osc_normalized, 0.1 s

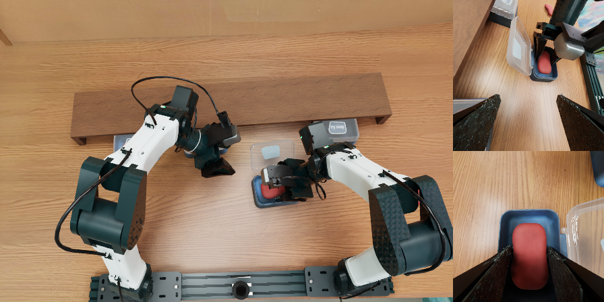R 239 -105 25, -7 52 -85, 99 10 -2, 53. L 304 27 97, -16 -72 -68, -94 -10 32, 81. Camera 20 36 903, 35 -1 -94, -3 -100 -1

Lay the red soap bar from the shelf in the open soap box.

[0.023, -0.006, 0.066, 0.005, -0.009, -0.011, -0.44, 0.000, 0.000, 0.000, 0.000, 0.000, 0.000, -0.80]
